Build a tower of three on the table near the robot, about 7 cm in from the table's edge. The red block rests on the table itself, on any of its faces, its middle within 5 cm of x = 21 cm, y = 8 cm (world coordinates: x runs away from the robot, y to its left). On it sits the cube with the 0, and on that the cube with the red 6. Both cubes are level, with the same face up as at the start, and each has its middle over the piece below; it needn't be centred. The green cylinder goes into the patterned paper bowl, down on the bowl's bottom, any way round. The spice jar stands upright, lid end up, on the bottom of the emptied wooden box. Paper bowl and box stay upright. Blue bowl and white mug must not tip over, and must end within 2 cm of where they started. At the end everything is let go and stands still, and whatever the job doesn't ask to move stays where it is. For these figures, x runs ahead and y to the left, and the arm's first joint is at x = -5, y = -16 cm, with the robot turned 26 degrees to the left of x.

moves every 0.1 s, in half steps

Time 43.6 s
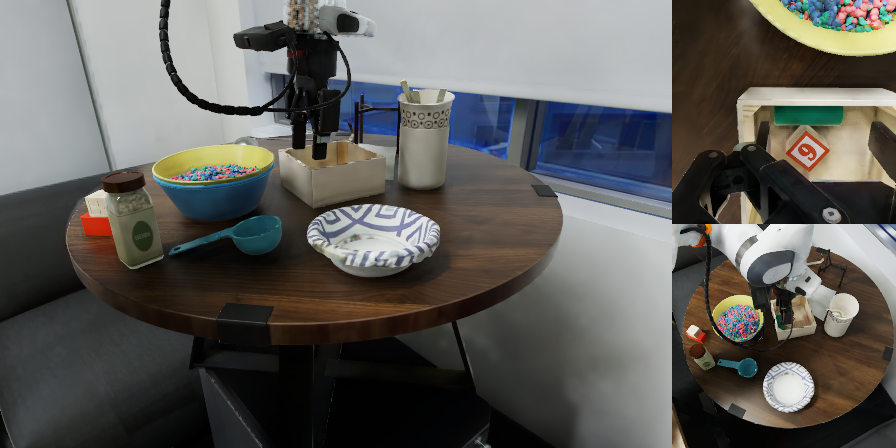C525 R489547419492599494454502589074e423439336

hold
R498496498
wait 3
R502500500
R506502501500502502500
R509506503
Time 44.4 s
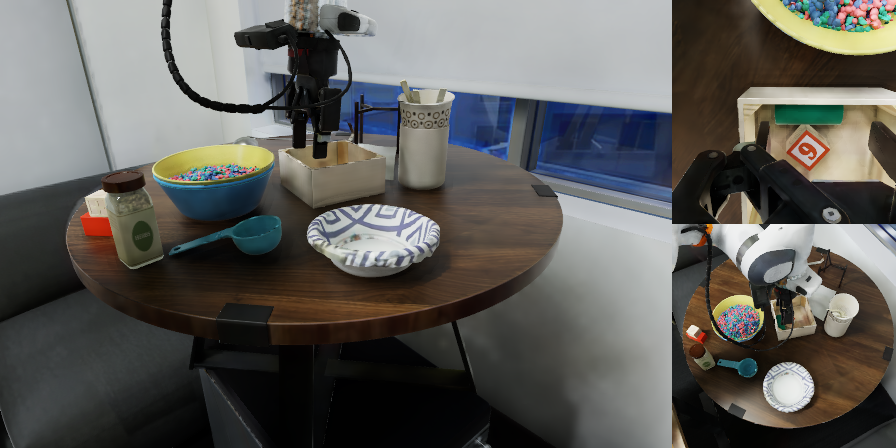C525 R489546419491599493454502589074e423439337

R507512507
R503526508
R501536506499500504500
R499544504
R501546504
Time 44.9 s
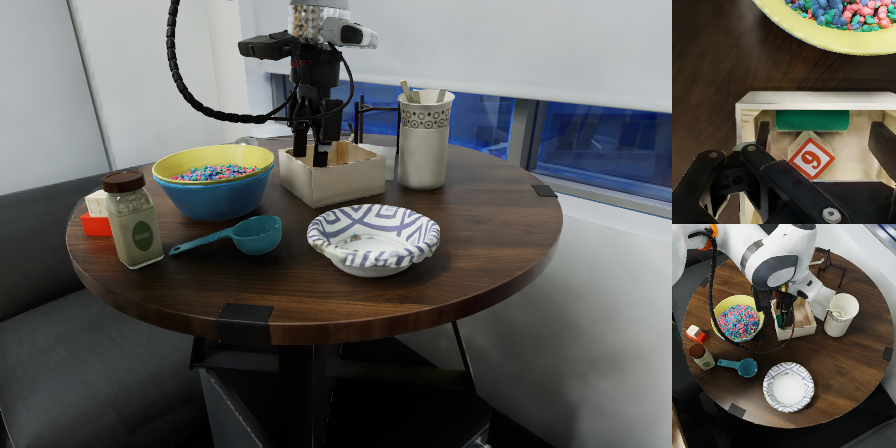C525 R489551418489599492454502589074e425441338

R501544506
R503540508
R503534506
R501528504506500497500
R500520502505502495500
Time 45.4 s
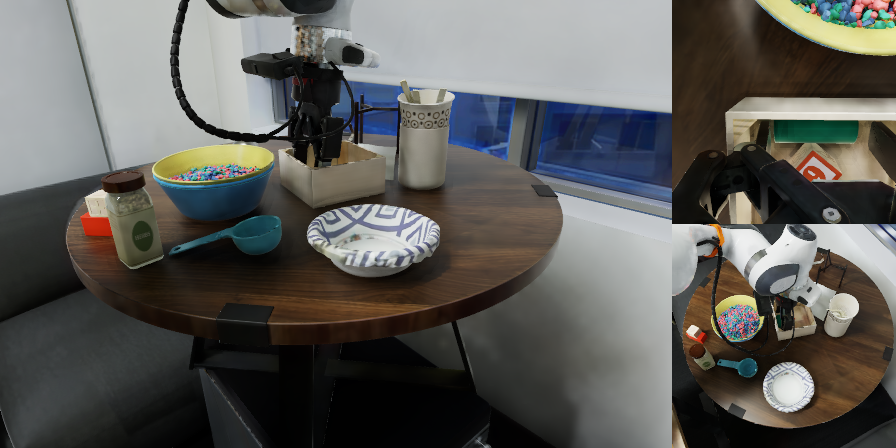C525 R488557419488599491454502589074e427443339

R500514502505502495500
R498508502
R498506502
R498506500
R498506500
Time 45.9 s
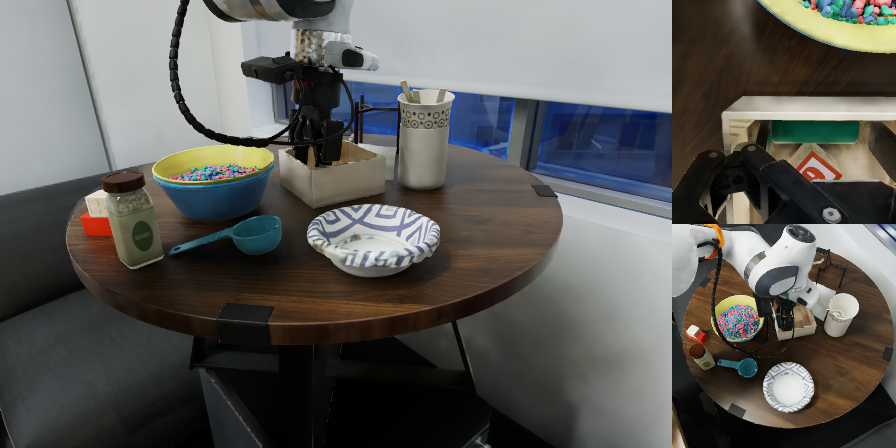C525 R489558419489599492454502589074e427443339

R498504498
R497500496
R497496496
R497496494
R499496496
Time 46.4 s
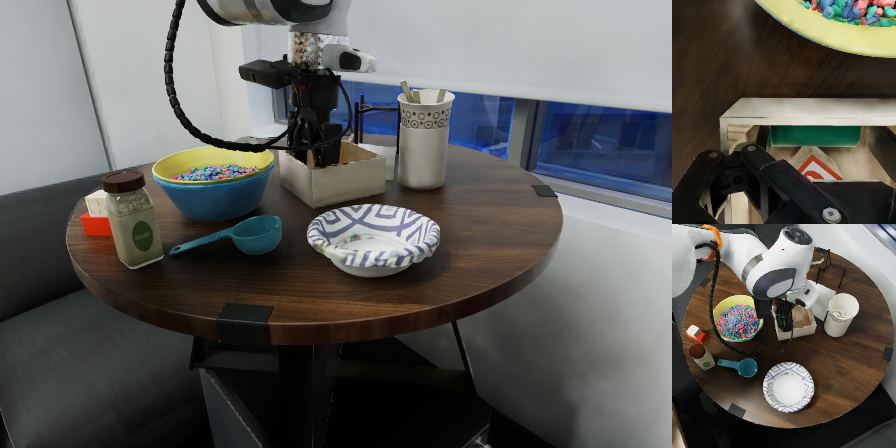C525 R488558419490599493454501589074e426442339

hold
hold
hold
hold
hold
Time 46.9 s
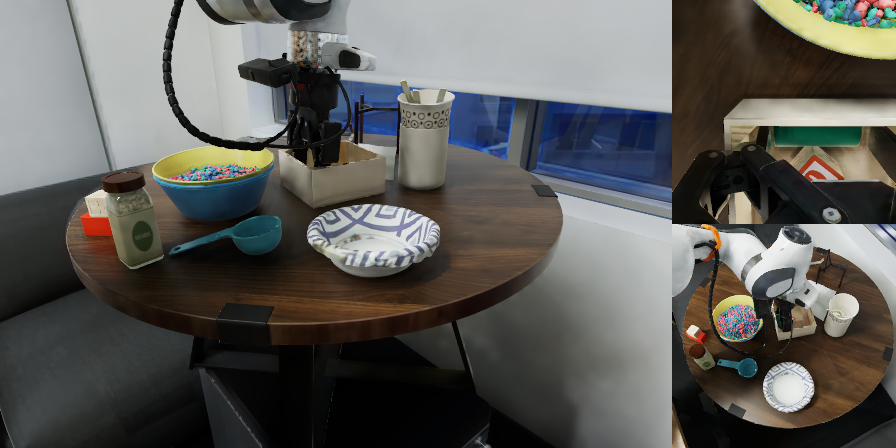C525 R488558418490599493454502589074e426442338

R500500502500500502460
R500500502500500502460
R500500502500500502460
R500500502500500502460
R500500502500500502460
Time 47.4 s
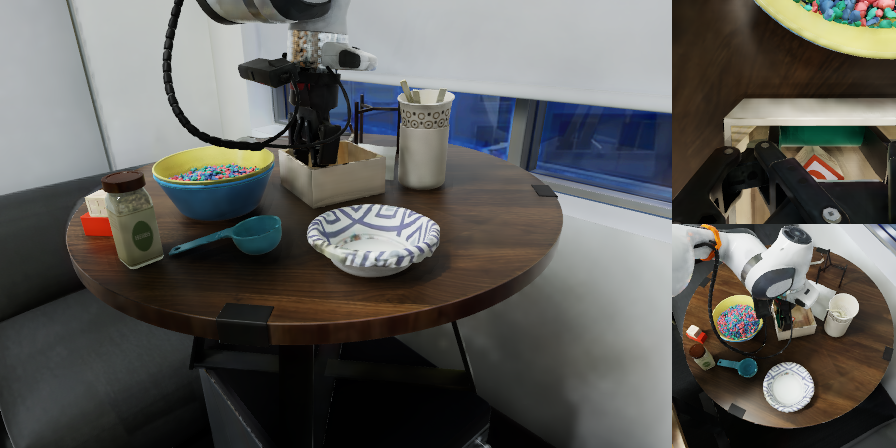C525 R488558418490599493454502589061e426442338

R500500502500500502460
R503470508
R508442511
R514394514
R516356513
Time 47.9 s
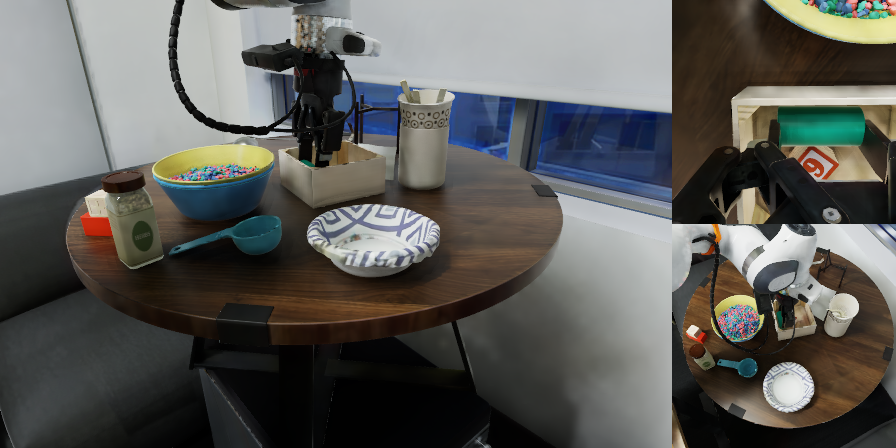C525 R491550419491599493455502589061e425441337

R529358467500498500490
R539376420502496500490
R545420373504496497490
R548454342506494497490
R542484327506494497490
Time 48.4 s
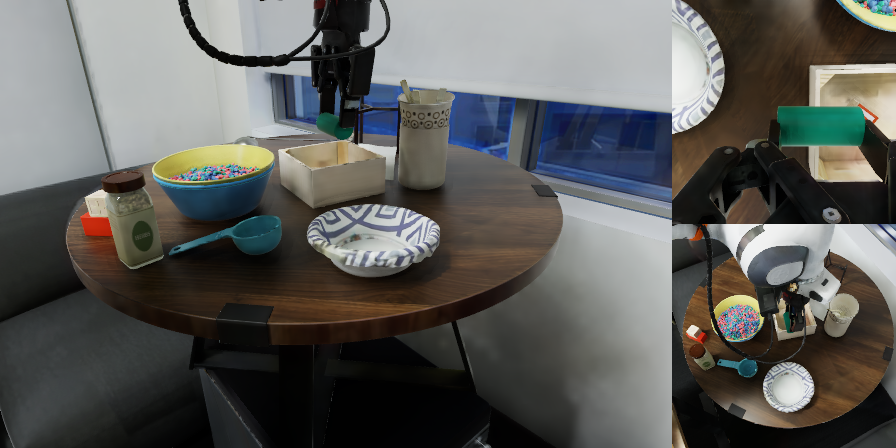C525 R501531403493600494456502590061e419435329

R535500326507494495490
R531522335509494492490
R530538339509494490490
R520570367509494490490
R514596392507494493490
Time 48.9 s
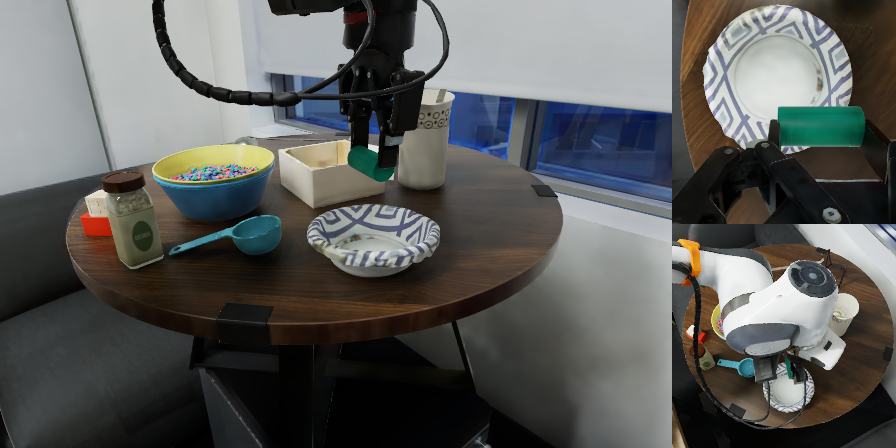C525 R511538372497600497457501590061e414430320

R503606437507492495490
R497604470506492497490
R495582495506492497490
R499562506504494497490
R503540508504494497490
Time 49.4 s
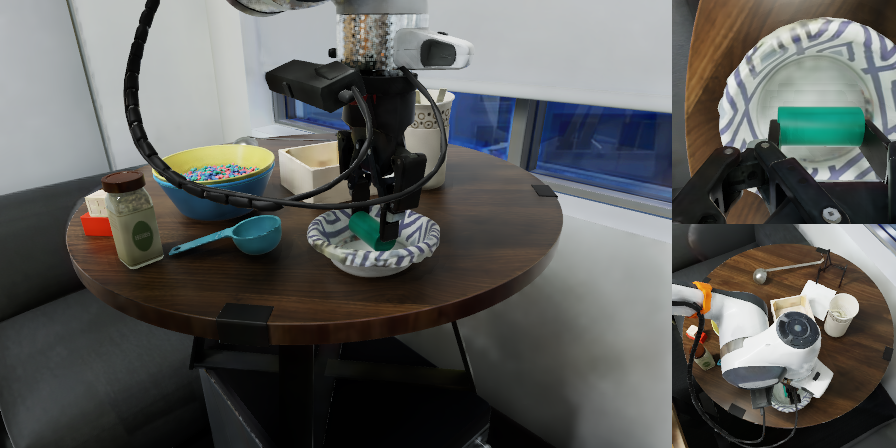C525 R510554365498600499456500590061e417431320

R505526507504494497490
R505518507502494498490
R503516508502494498490
R503512506502494498490
R503510506502494498490
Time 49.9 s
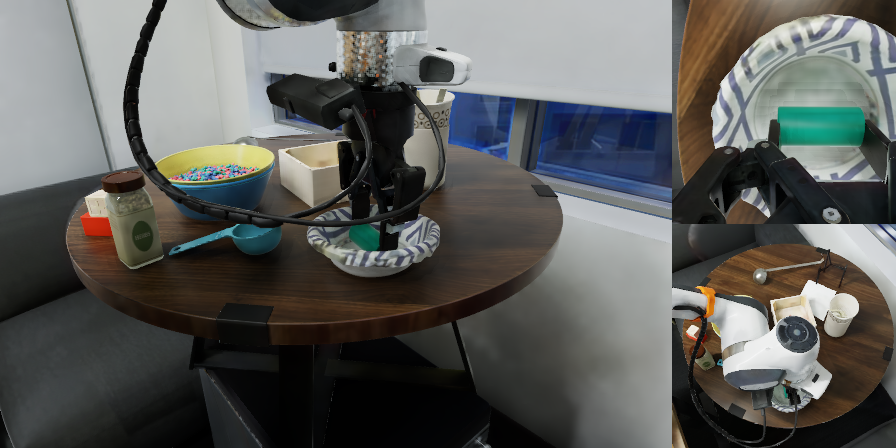C525 R510557365499600499456500590061e418432320

R505508505502494498490
R505506505502494498490
R505506505502494498490
R503504506502494500490
R501504504
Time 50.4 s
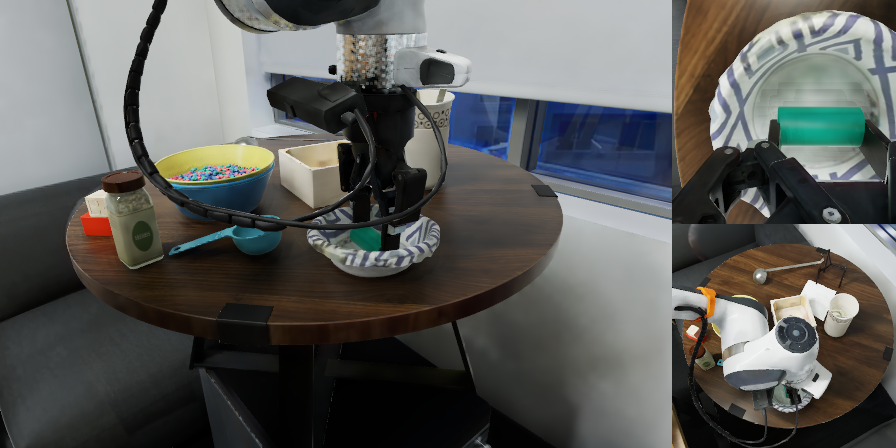C525 R510558365499600500455500589061e419432320

hold
hold
hold
hold
hold
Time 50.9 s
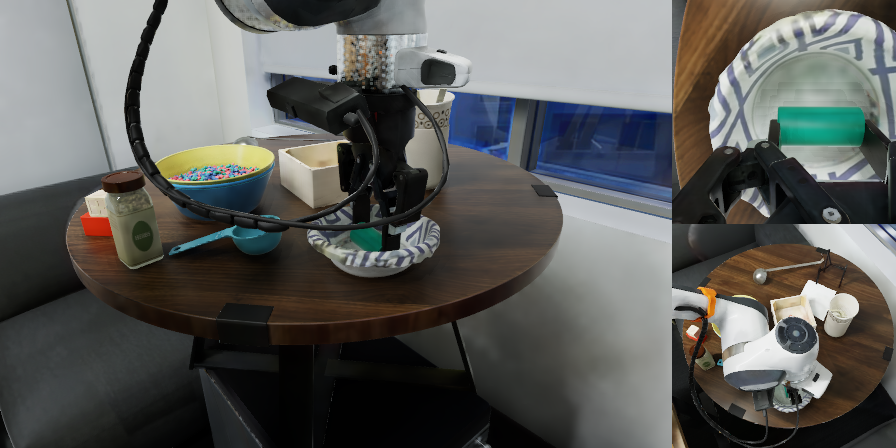C525 R511558366499600500454499589061e419432320

hold
hold
R500502502500500500514
R500502502500500500510
R500500502500500500510
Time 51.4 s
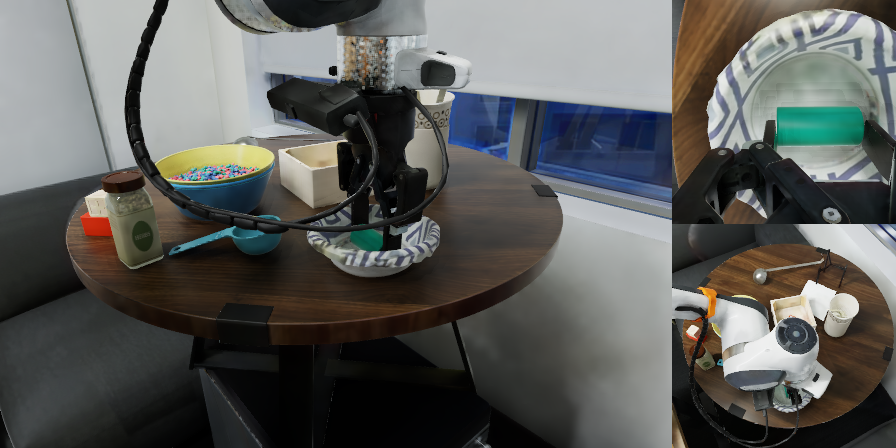C525 R510558366499600501454499589068e419432320

R500496500
R502482498
R504470497
R502434502500502498500
R501400504498504498500
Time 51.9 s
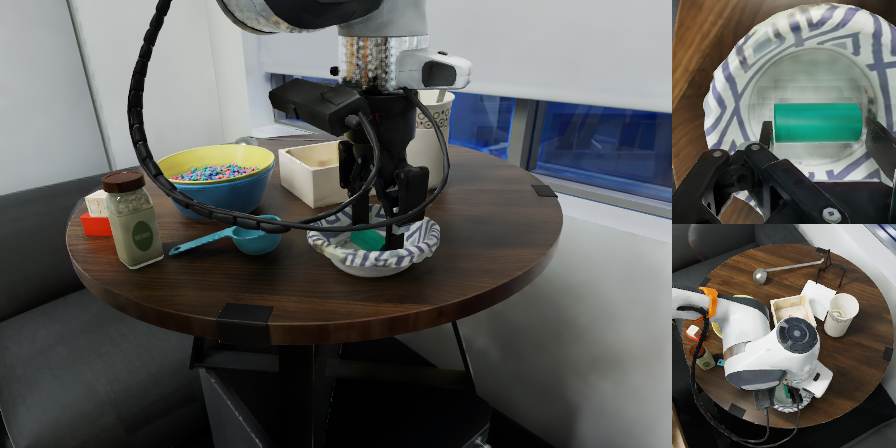C525 R511557367500600501454499589071e418432321

R486372539498516500500
R474356571498530502500
R458380615498546502500
R451410640496554503500
R447448655494562503500
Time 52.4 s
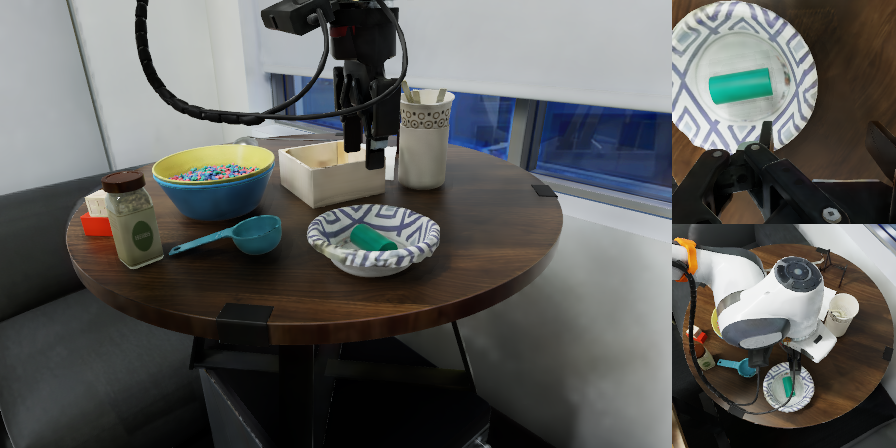C525 R507537385501600503472497596071e413430322

R452474658494566503500
R462494657494566503500
R471504653492564503500
R478526636490556504500
R482542623490550502500
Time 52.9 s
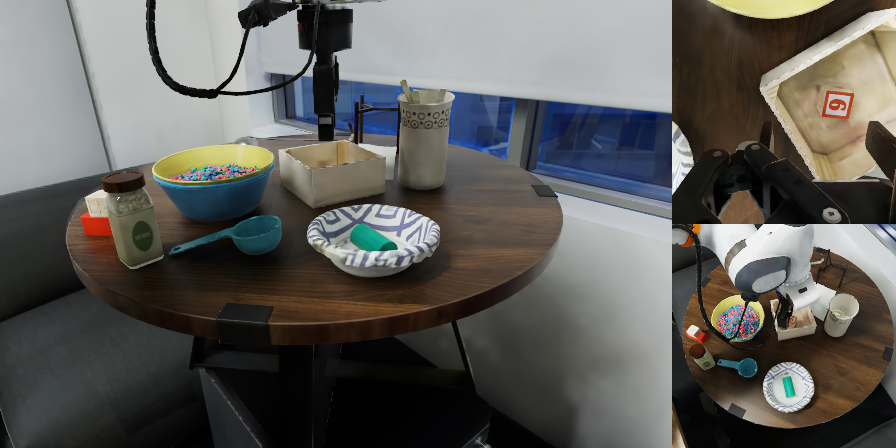C525 R496539417499600504507496600071e417434331

R494558572490536502500
R505566530492526499500
R516560497493516497500
R520550485495512495500
R517526483495508495500
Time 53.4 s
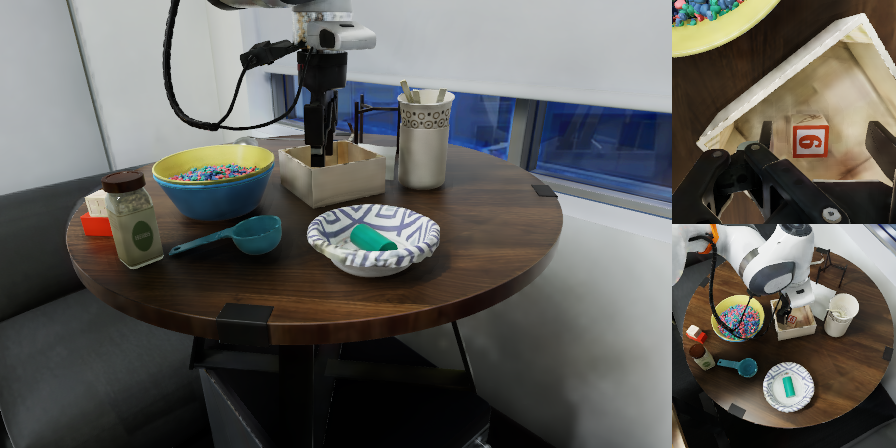C525 R494552424497600502518498598071e423440339

R511506484495508495500
R510492484495506495500
R510486486495506495500
R510486486495506493500
R510486486495506493500
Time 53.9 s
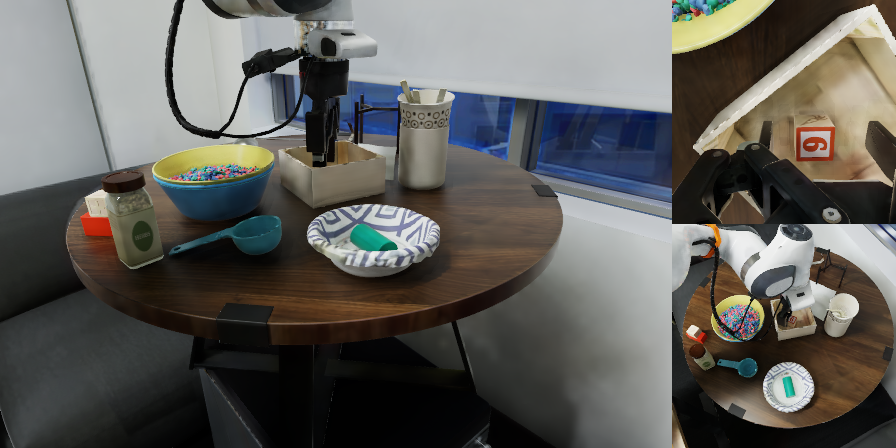C525 R495554423498600501519499598071e424441339

R508486488497504494500
R503486491
R499488494
R495494495
R493500495
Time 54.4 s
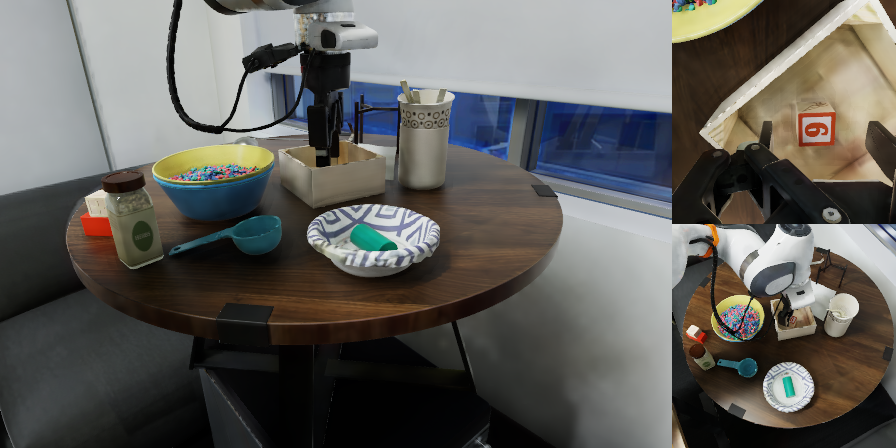C525 R497552422500600501521499598071e423440338

R493502495
R495504497
R497502496
hold
hold
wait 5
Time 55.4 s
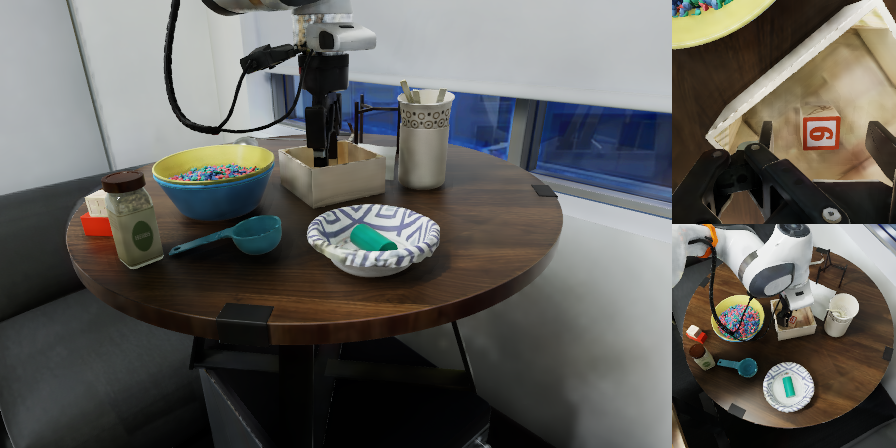C525 R496552422500600500521500598071e423440338

R505500505500498500476
R512500508500496500476
R514512510500496500479
R514524514500496502489
R512532512500494502500
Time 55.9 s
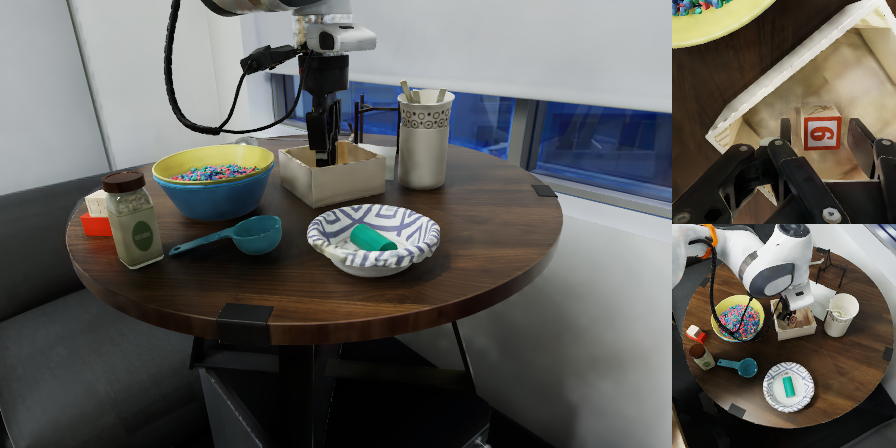C525 R496553422500600500520500598046e423440338

R512540510500492502500
R512532512502492500500
R514524514502492500500
R514516514504494499500
R514510514504494499500
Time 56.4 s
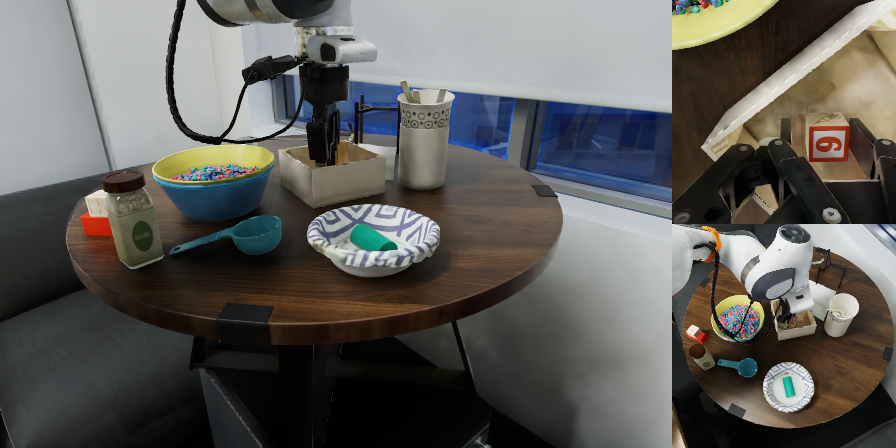C525 R495556421499600499519501598046e425441339

R514510514504494499500
R514510514504494499500
R512510512
R510508511
R508504509
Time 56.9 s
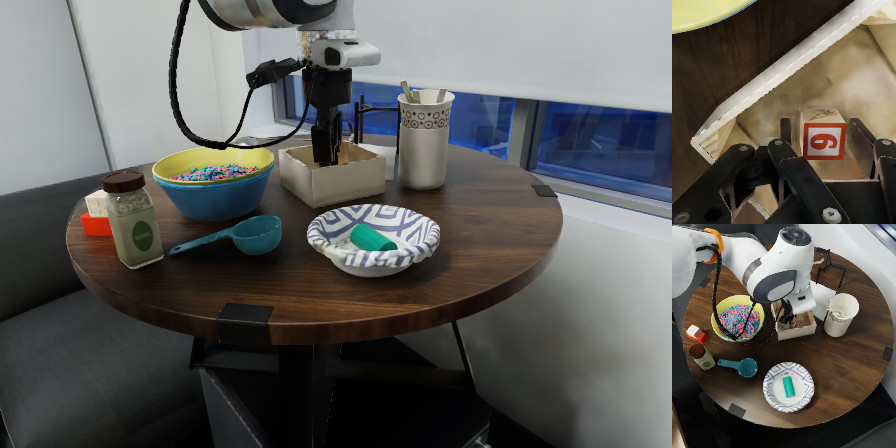C525 R497557422500600500517500599046e426442339

R503500508
R501498504
hold
R496498501
R496498499
R496498499
R496498499
R496498499
R496498499
R496498499
R496498499
R496498499
R496498499
R496498499
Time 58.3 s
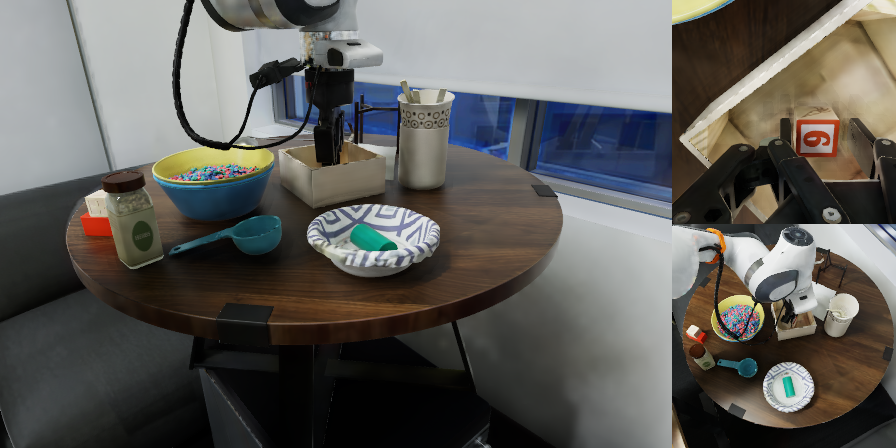C525 R497557423499600501517499599046e426443340

R497498496
R497498496
R499498496
R499498496
R499498496498500500460
R500498498500500500460
R500498498500500498460
R500498500500500498467
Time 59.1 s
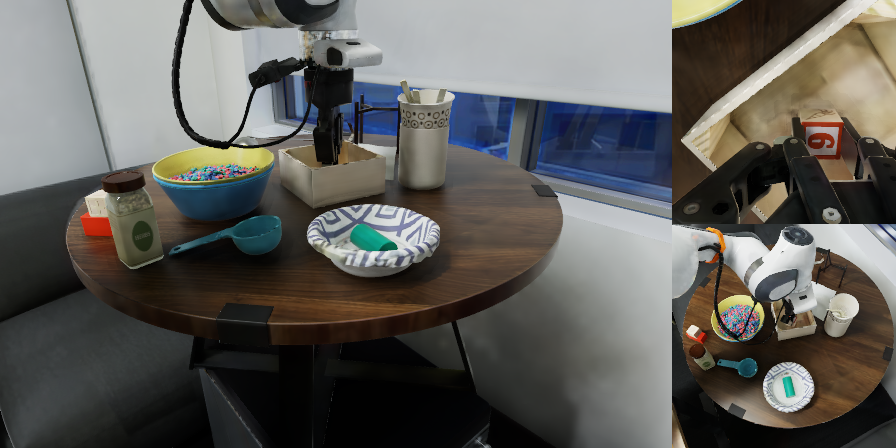C525 R497557423499600500517500599029e426443340

R500500498500500500470
R500500498500500500470
R502500498500500500470
hold
R499470496
R495440497
R487390494
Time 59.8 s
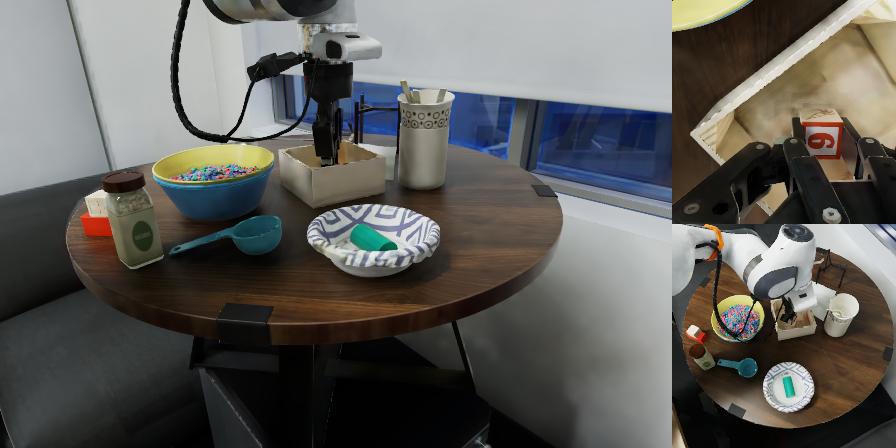C525 R497553422499600500517500599029e424441338

R481350493
R441348477
R404364461
R364412442
R339452426500496498490
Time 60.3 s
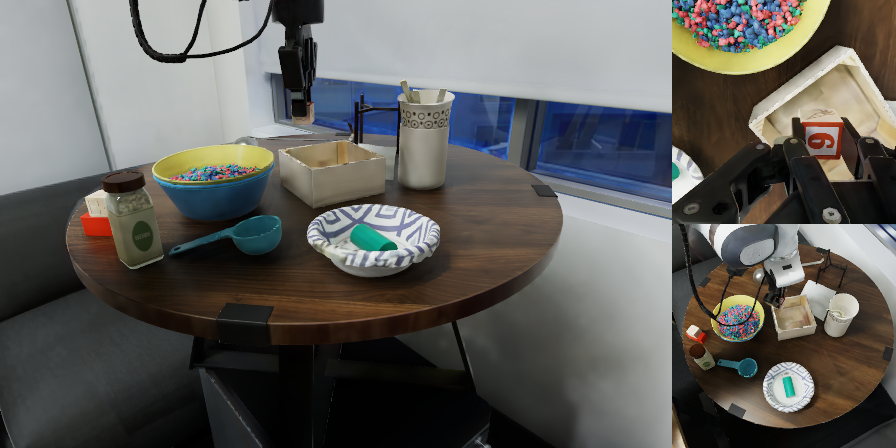C525 R484528418499600501516499599029e410431329

R327484412
R324500406
R328504405
R332504409503500493490
R337506410503502491490
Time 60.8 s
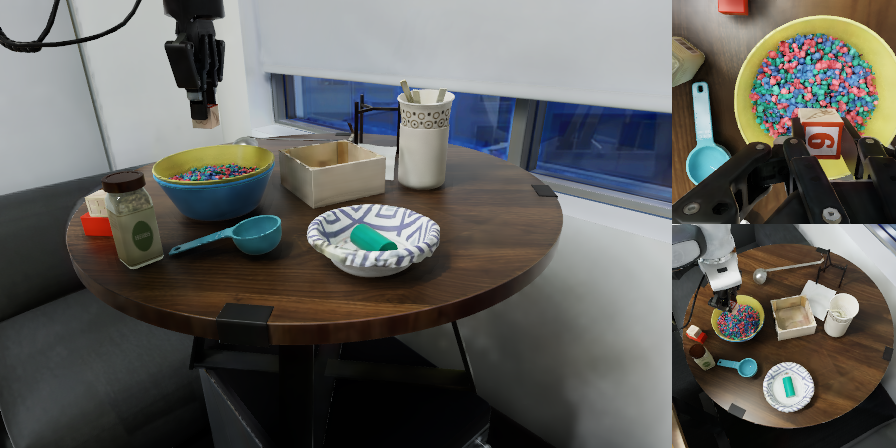C525 R451527403495600498512502599029e386425312

R339508414505502491490
R348524418504504489490
R355538421504506489490
R399560440504506489490
R441576461504506489490
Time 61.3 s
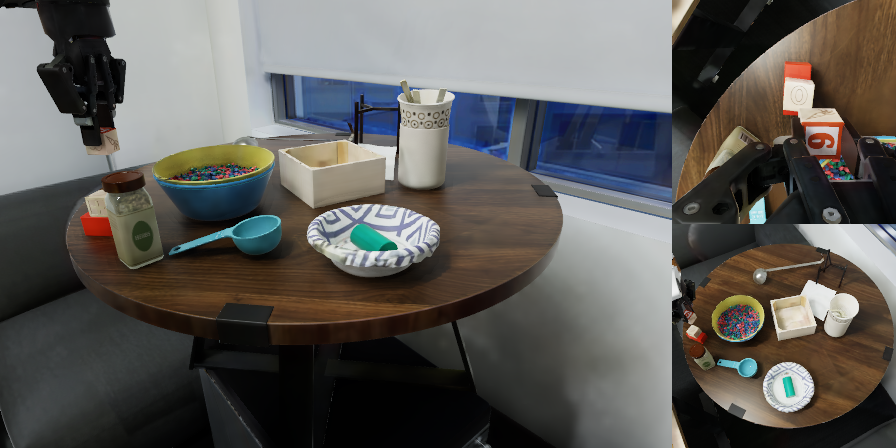C525 R423533389496600498510502599029e366428294

R483574483505508491490
R502564498505508493490
R510546511503506495490
R511532518503506495490
R510522521503504495490
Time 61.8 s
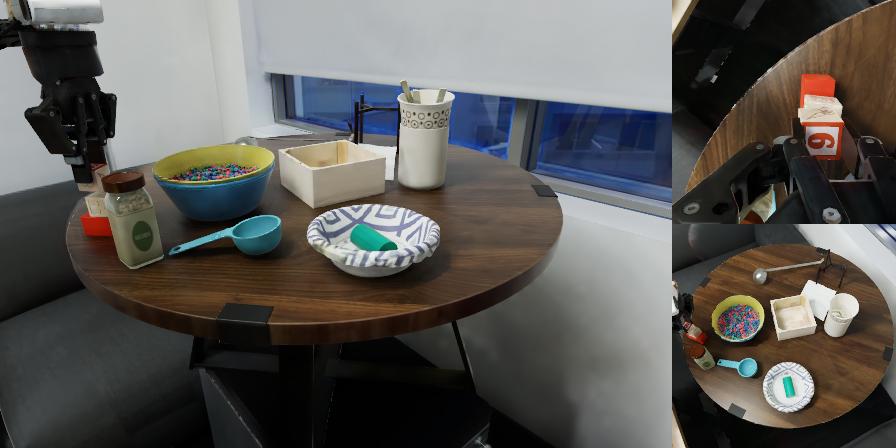C525 R421542386498600499512501599029e364429293

R507520517501504496490
R505514517501504496490
R505510517501504496490
R507508517503504495490
R507506517503504495490
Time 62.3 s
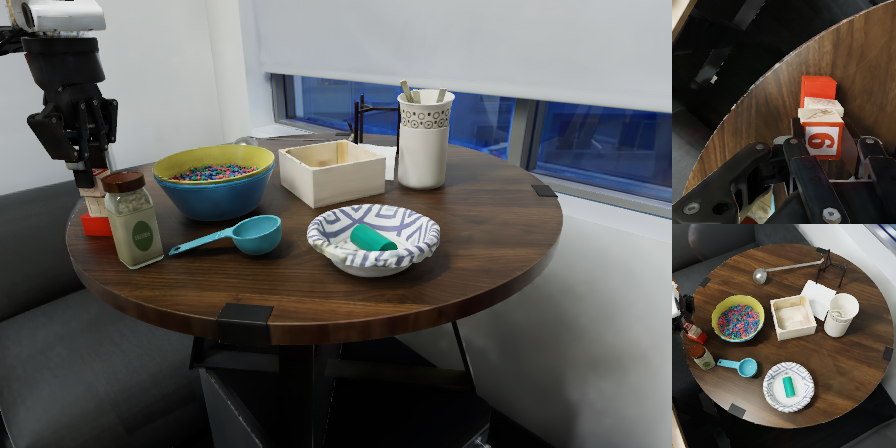C525 R421544386498600499512501599029e365429294

R507506517503504495490
R506504513
R506504509
R505502505
R504500501
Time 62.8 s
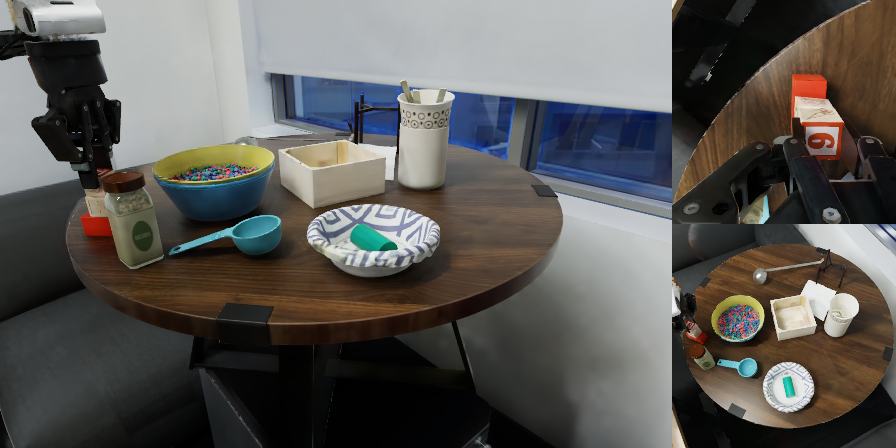C525 R421545388500600501513499599029e365428295

hold
hold
hold
hold
R500498502498500500534
R500498502498500500534
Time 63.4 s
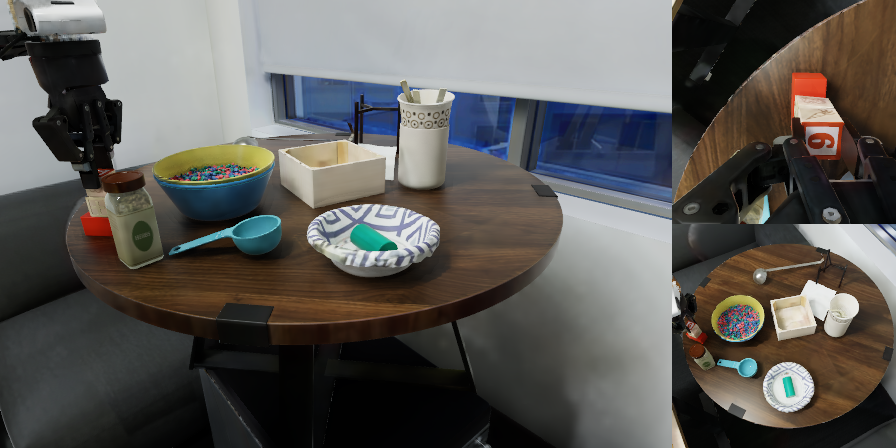C525 R422545388500600501514499599034e365428295

R500498500498500500534
R500496500500500500526
R500488500500500500517
R500478500500500500508
R499450496500502500500
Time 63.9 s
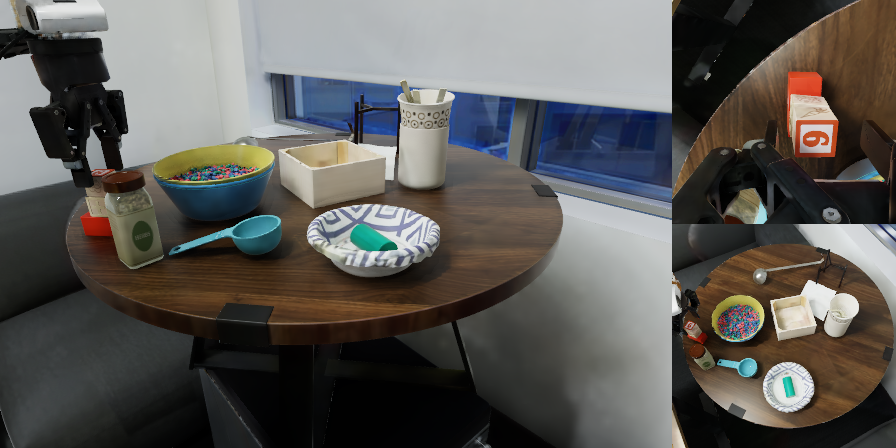C525 R422544389500600501514499599064e365428295

R501422492498504500500
R519392468498528500500
R539374445500552500500
R566400412500574498500
R584434386500586498500
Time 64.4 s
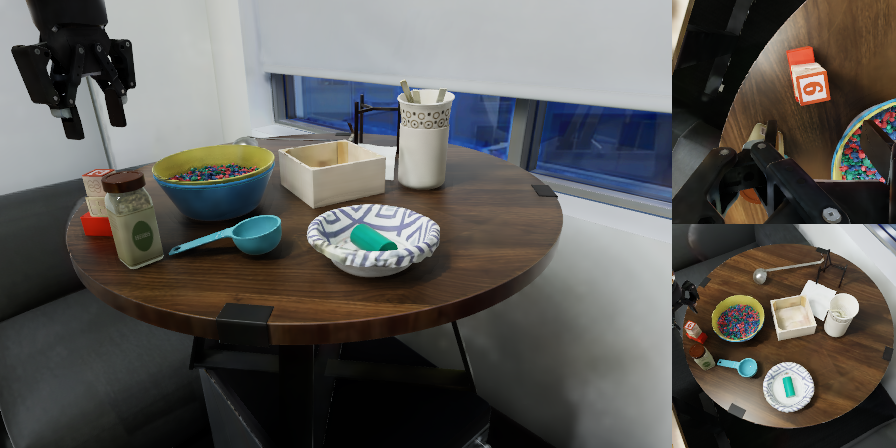C525 R428527384499600501540499592064e358431291

R584484382498578498500
R575518390496568499500
R543546420496546499500
R520558448496526499500
R506544473499512496500
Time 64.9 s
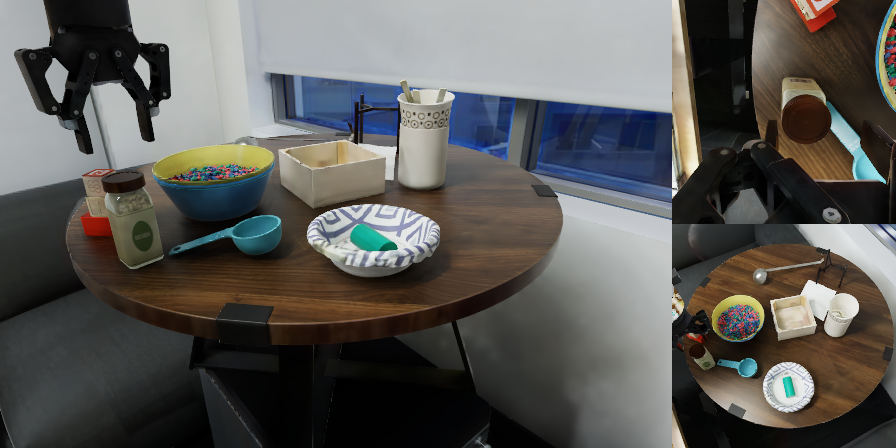C525 R440530370498600500569501572064e352433293

R500528486499506496500
R501514492
R499506494
R499504496
R499506496
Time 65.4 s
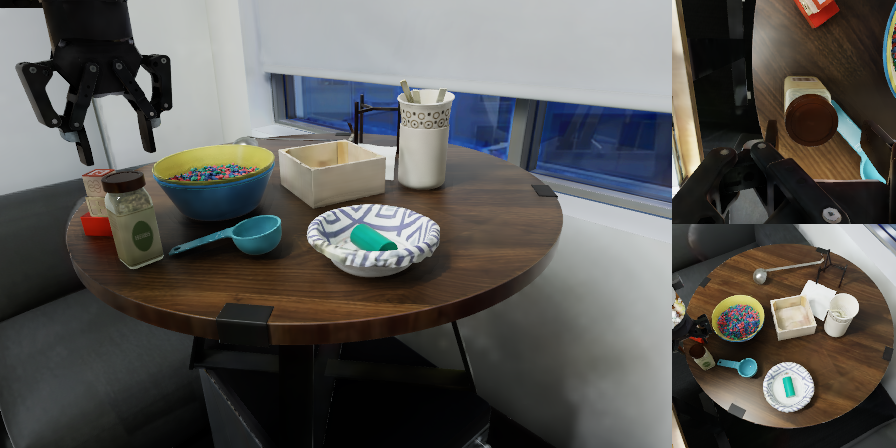C525 R440532369499600500571501571064e352433293

R499504494
R499504494
R499500494
R499498496
hold
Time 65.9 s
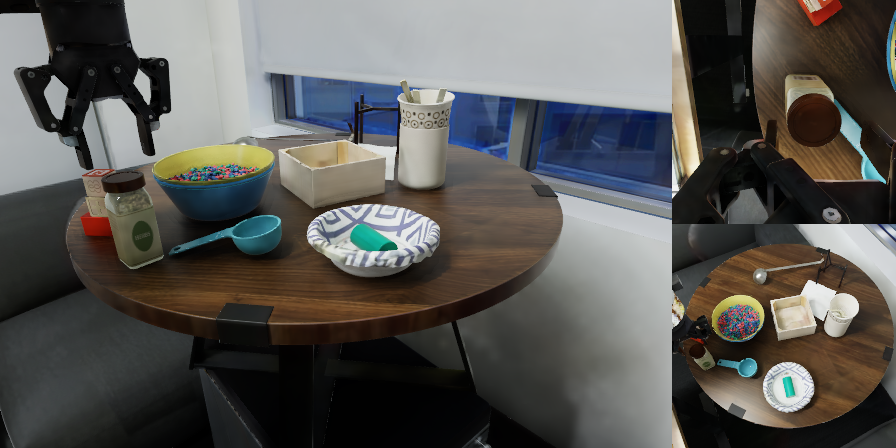C525 R440533368500600500570500571064e352434292

hold
hold
hold
hold
hold
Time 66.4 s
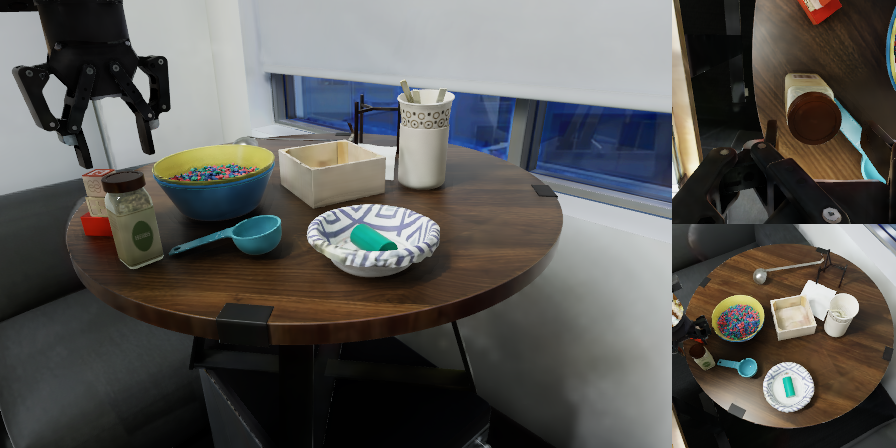C525 R440532368501600500571499571064e352434292

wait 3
R501520504
R501538506
R501556506
R499566506500502502500
R497560505
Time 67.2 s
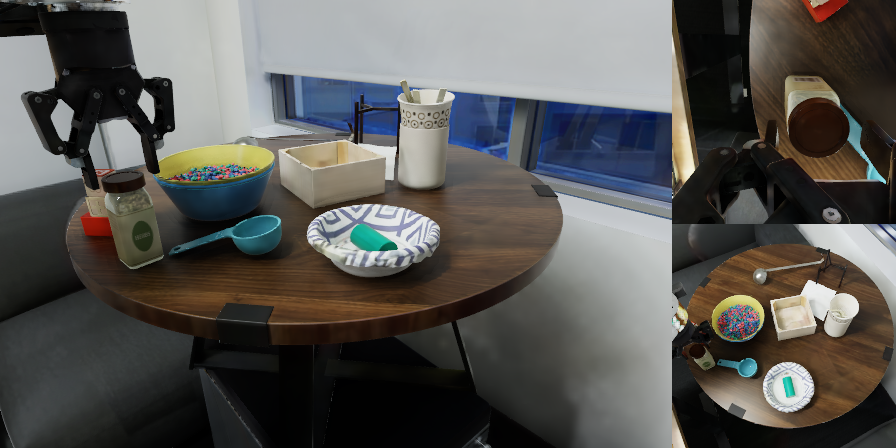C525 R440539368501600500570499571064e354433293

R495550505
R493530507
R493516509
R494506511
R496502511
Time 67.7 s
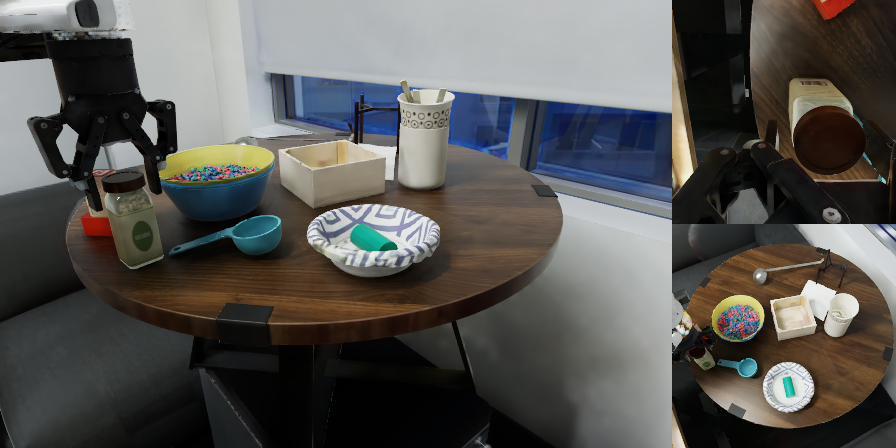C525 R440544367500600500570500571064e356431294

R496502511
R496502511
R495502509
R499502506
hold
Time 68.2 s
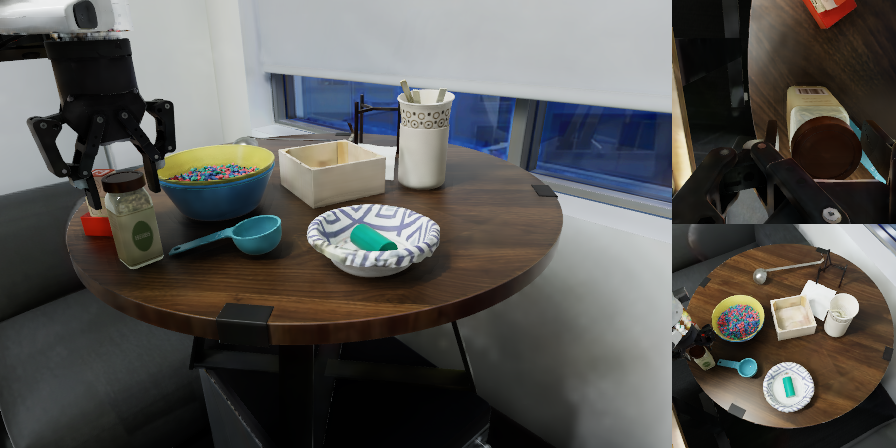C525 R439544369500600501571499571064e356431295

hold
R504500497
hold
hold
hold
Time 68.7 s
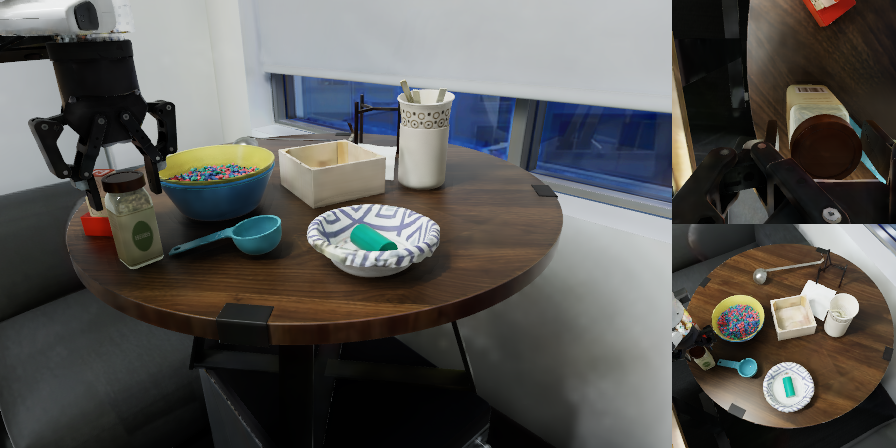C525 R439544368500600501571500570064e356431295

hold
hold
R500498500500498500460
R500498500500498500460
R500498500500498500460
R500498500500498500460
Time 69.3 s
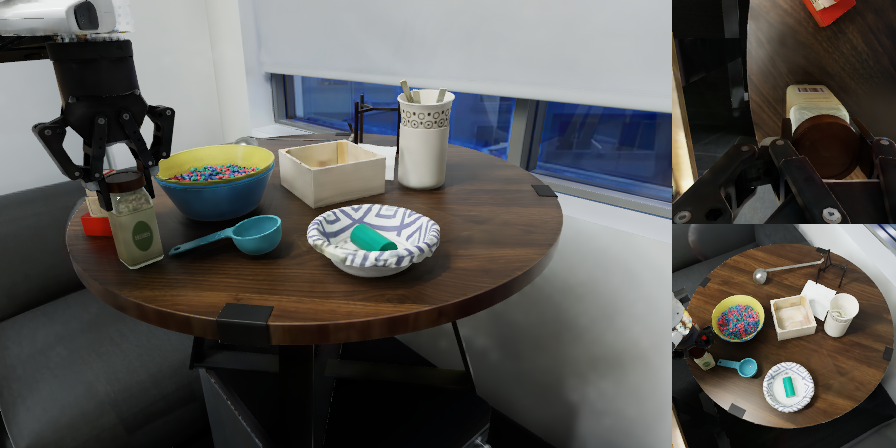C525 R439544368500600501571499570045e356431295

R500498500500498500460
R500498500500498500460
R500498500500498500460
hold
R502466502
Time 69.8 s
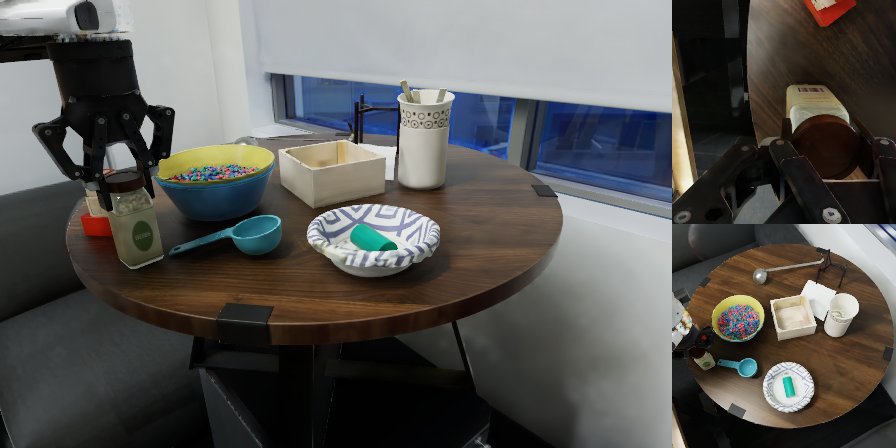C525 R439544368500600501571499570045e356431295

R503436504
R510386509
R516348511
R541336530
R565340548
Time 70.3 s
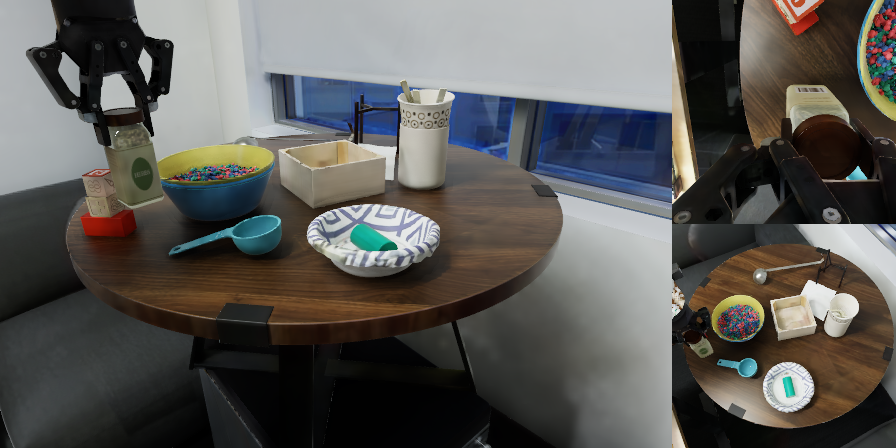C525 R442524374501600503570497571045e354433295

R593380571
R615418594492502503490
R632462612491504508490
R643490624489504510490
R648506631491506510490
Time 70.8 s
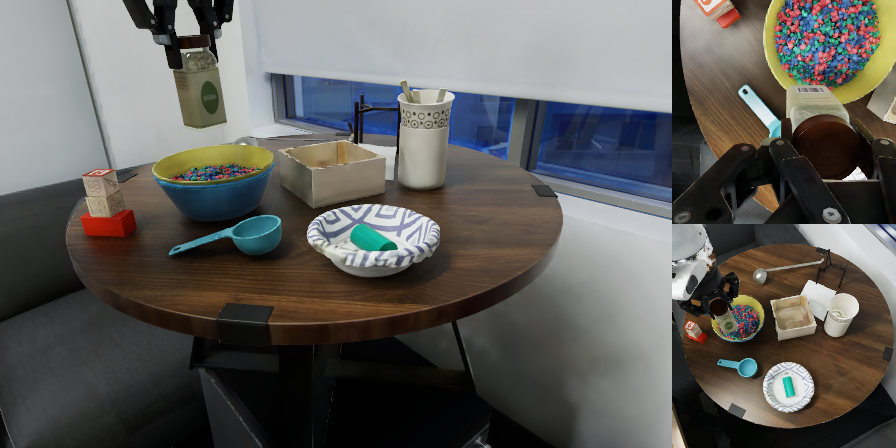C525 R461509391502600504569496572045e372427307

R651508637493506507490
R649512639494508503490
R648514641494508503490
R640542635494508501490
R633566626494508503490
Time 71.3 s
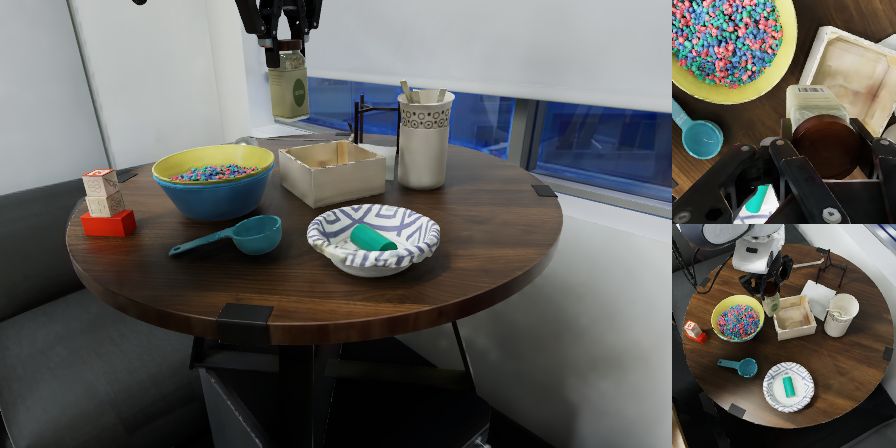C525 R485513414501600503569497572045e404428324

R604606598494508503490
R576636576494506503490
R547634549494506499490
R527620530495506497490
R515584516495506495490
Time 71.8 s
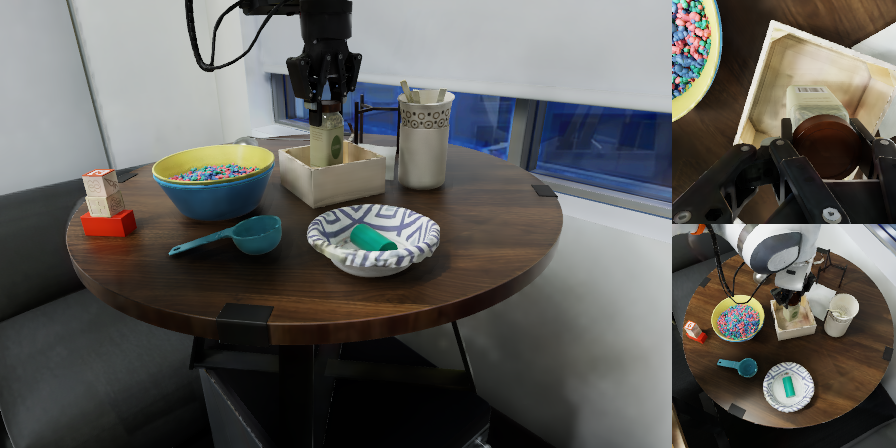C525 R496536425497600502569501572045e423438334

R509556507497506494490
R506534501497506492490
R506524497497506492490
R503520495495506493490
R503520493495506493490
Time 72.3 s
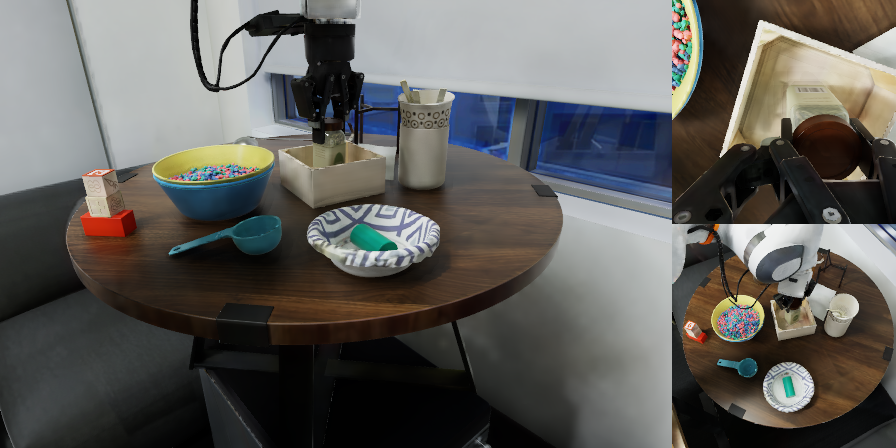C525 R497542426496600502569501572045e426441336

R503516493495506493490
R503514493495506493490
R503512493495506493490
R503510495495506493490
R503510495495506493490
